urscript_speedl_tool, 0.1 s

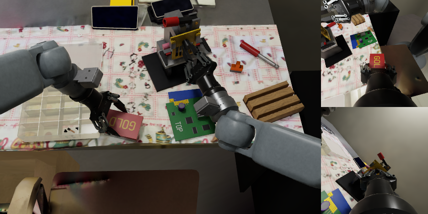R 75 713 585, -36 -1 93, 67 -70 25, 20. L -113 842 394, 48 87 -12, -24 0 -97, 75. Camera 876, 0 88 47, 100 0 0

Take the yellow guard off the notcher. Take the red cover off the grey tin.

speedl(in_tool([0.083, 0.079, 0.001, 0.00, 0.00, 0.00]), a=5) # right
rq_move(255) # right
speedl(in_tool([0.063, -0.026, -0.126, 0.04, -0.01, -0.01]), a=5) # left
rq_move(168) # left
